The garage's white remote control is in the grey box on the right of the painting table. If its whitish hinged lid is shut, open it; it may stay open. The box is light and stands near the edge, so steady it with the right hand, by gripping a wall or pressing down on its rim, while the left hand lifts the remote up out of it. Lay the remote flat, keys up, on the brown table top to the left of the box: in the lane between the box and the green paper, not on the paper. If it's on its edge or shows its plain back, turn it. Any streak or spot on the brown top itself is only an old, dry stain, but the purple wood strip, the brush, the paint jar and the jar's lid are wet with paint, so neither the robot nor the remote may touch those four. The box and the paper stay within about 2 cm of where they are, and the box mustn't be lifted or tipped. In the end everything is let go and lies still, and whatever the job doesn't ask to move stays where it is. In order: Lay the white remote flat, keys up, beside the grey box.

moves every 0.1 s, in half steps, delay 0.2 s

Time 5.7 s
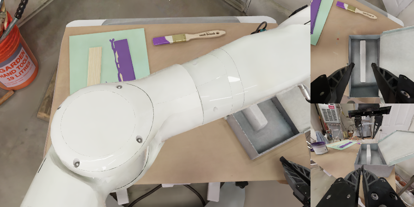C568 R567662279449535579584500554000e598613152 L554653315499597523590491543051e485585266

R488508523 L502518502
R493514515 L502522504
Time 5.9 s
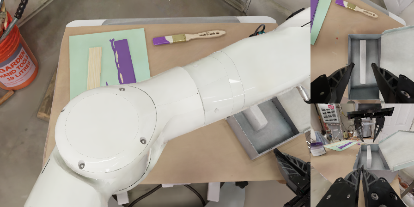C568 R564663283449534579584500554000e599616155 L555655315499598522590491543051e486586266

R495516512498500500500 L502524504
R499508508 L500514502
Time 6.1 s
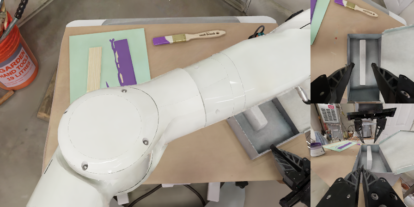C568 R563663285449534579584500554000e599618157 L555656316499597522590491543051e486587265

R500506506 L500512502
R500508504 L502512502
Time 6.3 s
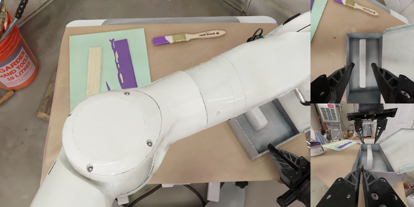C568 R563665286449535579584501554000e599619158 L555658316499598522590491543051e487588265

R500510502 L500516502
R502514500 L502516502
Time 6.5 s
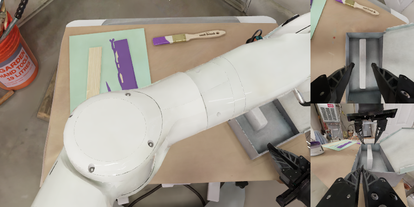C568 R563665286449535579584501554000e599620158 L555659316499598522590491543051e487588265

R504518500 L502516502
R504516500 L502508502
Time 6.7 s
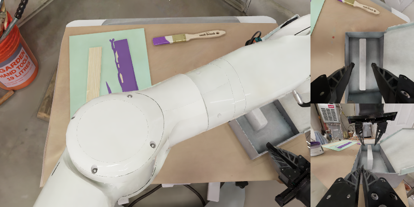C568 R562665287448534579584500555000e599620158 L555661317499598522590491543051e488589264

R506516499
R506516497
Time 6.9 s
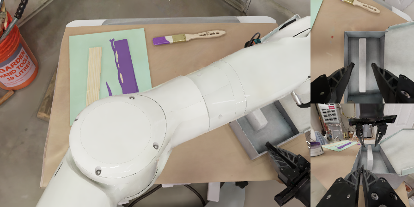C568 R562665287448533579584500555000e599620159 L555662317499598522590491543051e488589264

R506516497
R506516497
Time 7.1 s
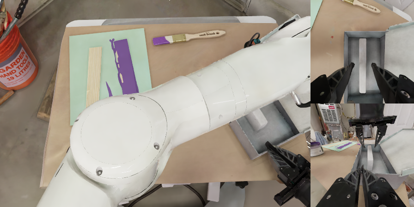C568 R562665287448533579584500555000e599620159 L555662317499598522590491543051e489590264

R506516497
R506516497
R506516497
R506516497 L500506500
R506516497 L500512500
R506516497 L498516500
R506516497 L498516502
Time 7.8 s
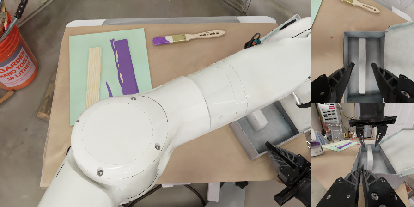C568 R562665287448533579584500555000e599620159 L555663317499597522590491543051e489590264

R506516497 L500510500
R506516497 L500510500
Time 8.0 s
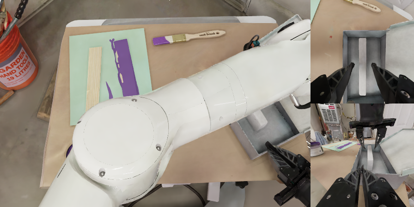C568 R562665287448533579584500555000e599620159 L555664317499597522590491543051e489590264

R506516497 L500514500
R506516497 L498518500
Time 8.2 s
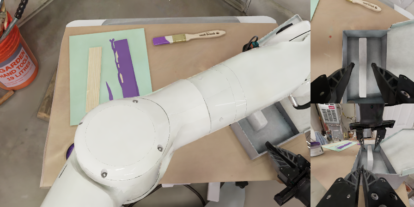C568 R562665287448533579584500555000e599620159 L555665317499597522590491543051e489591264

R506516497 L500516500
R506516497 L500510500
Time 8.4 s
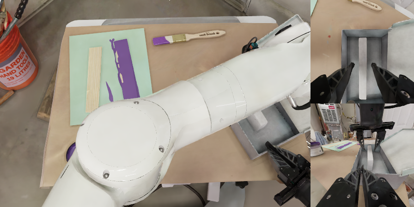C568 R562665287448533579584500555000e599620159 L555666318499597523590491543051e490591263

R506516497 L498510500
R506516497 L498514500
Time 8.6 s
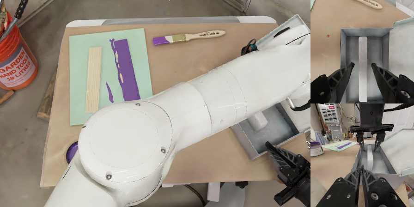C568 R562665287448533579584500555000e599620159 L555668318499597522590491543051e490592263

R506516497 L498516502
R506516497 L500516502
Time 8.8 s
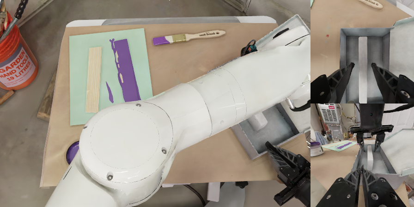C568 R562665287448533579584500555000e599620159 L555669318499597522590491543051e490593263

R506516497 L500510500
R506516497 L500506498
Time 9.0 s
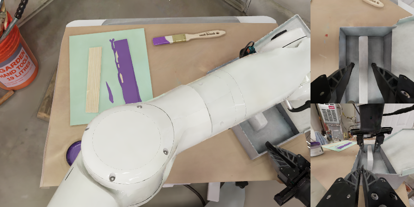C568 R562665287448533579584500555000e599620159 L555670318499597522590491543051e491593263

R506516497
R506516497
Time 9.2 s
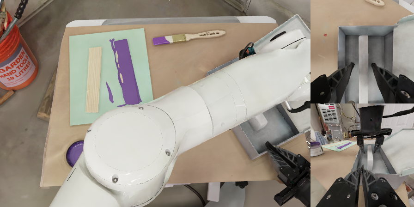C568 R562665287448533579584500555000e599620159 L555671318499597522590491543051e491594262

R506516497
R506516497
R506516497
R506516497
R506516497
R506516497 L500500500500500500460
R506516497 L500500500500500500460
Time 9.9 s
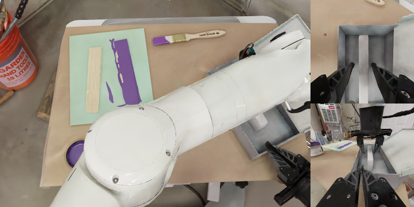C568 R562665287448533579584500555000e599620159 L555671318499597522590491543051e491594262

R506516497 L500500500500500500472
R506516497 L500500500500500500489
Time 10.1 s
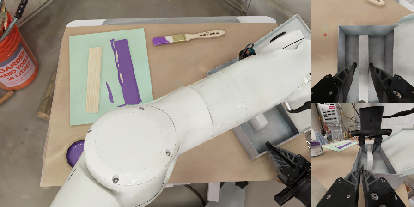C568 R562665287448533579584500555000e599620159 L555671318499597522590491543029e491594262

R506516497 L500500500500500500489
R506516497 L500500500500500500489
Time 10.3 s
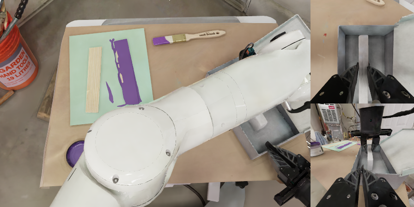C568 R562665287448533579584500555000e599620159 L555671318499597522590491543021e491594262

R506516497
R506516497
R506516497
R506516497
R506516497 L500478500
R506516497 L498458500
R506516497 L496434502
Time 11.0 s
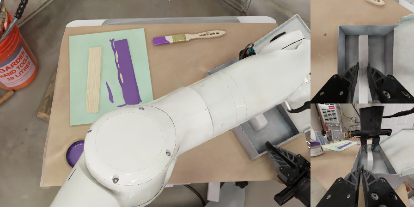C568 R562665287448533579584500555000e599620159 L555671318499598522590492543021e491593262

R506516497 L494422501
R506516497 L488416497
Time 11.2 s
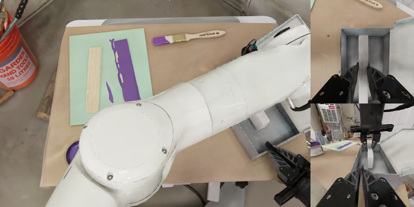C568 R562665287448533579584500555000e599620159 L555668318499598522590492542021e490592263

R506516497 L480416494
R506516497 L486448497
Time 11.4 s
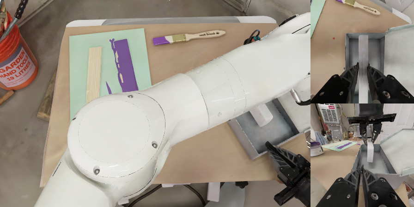C568 R562665287448533579584500555000e599620159 L554659317498598522590492543021e487588265

R506516497 L498480500e490502503
R506516497 Le496510500
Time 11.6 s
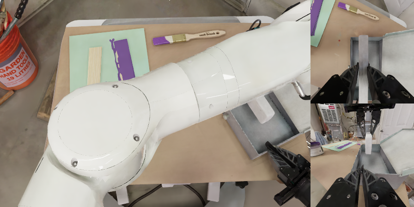C568 R562665287448533579584500555000e599620159 L552652317498597522590492543021e484585266

R506516497
R506516497
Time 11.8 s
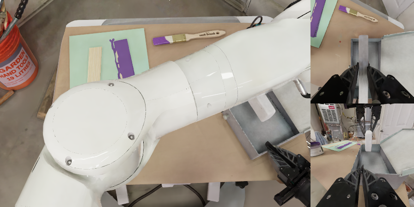C568 R562665287448533579584500555000e599620159 L552651317498597523590491543021e483585266

R506516497
R506516497 L498498502
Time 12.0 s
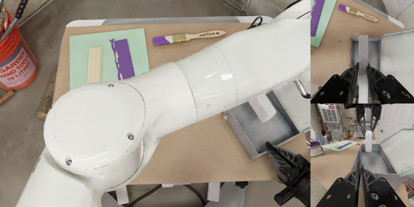C568 R562665287448533579584500555000e599620159 L552651316499597522590491543021e482585267

R506516497
R506516497
R506516497
R504514496 L471498506505504484490
R504510496 L443498509508508471490
R504514496 L427502510509510467490
R506516495 L440502501511514465490
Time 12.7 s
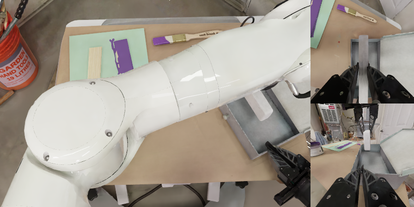C568 R562665287448533579584500555000e599620159 L548650318506597525590484541021e474587268

R506516495 L438502501511514465490
R506516497 L436502501511514467490
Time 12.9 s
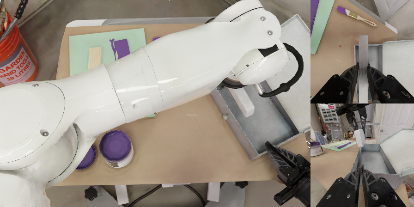C568 R562665287448533579584500555000e599620159 L542650319516595527589474538021e462589268

R504504496 L442512503511512467490
R504492494 L446524503509512465490e407550438
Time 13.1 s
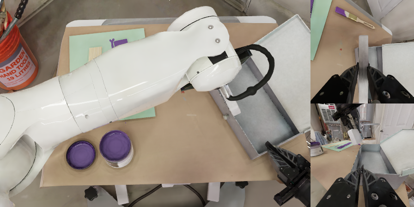C568 R562665287448533579584500555000e599620159 L534650320532590531586459530021e444593264

R502480494 L450542500509512465490e423554435
R502468496 L454552500509510465490
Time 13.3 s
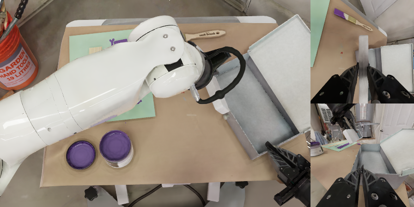C568 R562665287449534579584501555000e599620159 L528651321544583533581447524021e433596258

R507466493 L464562499506508472490
R511474487 L470562501504504480490
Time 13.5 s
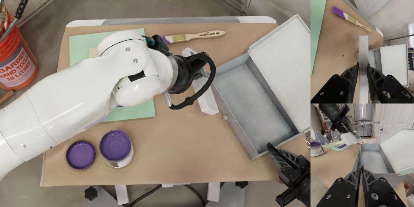C568 R562663286449535578584501554000e599619158 L523655322557575534575436518021e426601252

R509484489 L482546499501504488490
R509484489 L488540497
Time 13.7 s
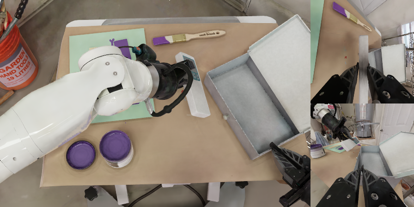C568 R563660285449535578584501554000e600617156 L520660322564568534569429514021e422605247

R511482489 L498536500500500496490
R511484489 L500536496
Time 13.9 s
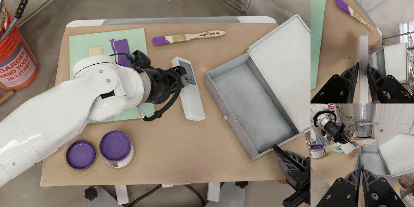C568 R564659284449535578584501554000e599616155 L518665322567566534567426513021e421607246

R509486491 L502530494
R507488491 L504518496
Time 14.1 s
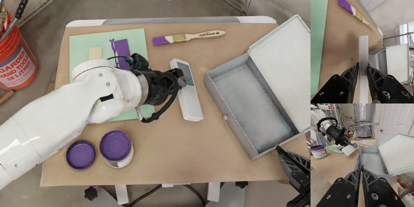C568 R565658283449535578584501554000e599614154 L517668323567565534566426513021e422608245

R507488493 L506514497
R507488493 L506510497
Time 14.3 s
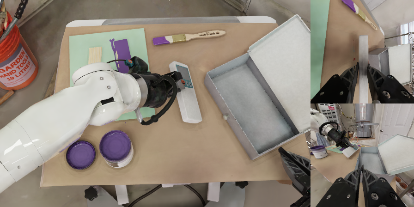C568 R565657282449535578584501554000e599613153 L517670323567565534566426513021e422608245

R509486493 L504512496
R509488491 L504512496
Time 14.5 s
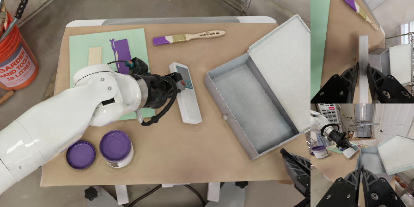C568 R566656281449535578584501554000e599612152 L517671323567565534566426513021e422609245

R507490493 L506510497
R502494496 L506506497
